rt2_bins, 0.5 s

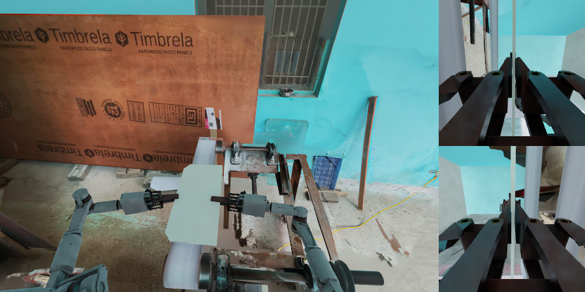R 623 32 892, 14 99 -1, 0 -1 -100, 4. L 631 188 890, 20 -98 0, 1 0 100, 4. Base. Camera 112 -3 1541, 80 3 -60, 3 -100 0

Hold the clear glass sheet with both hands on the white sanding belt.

0 128 128 123 128 128 128 255 127 128 123 128 128 128 255 128 128 128
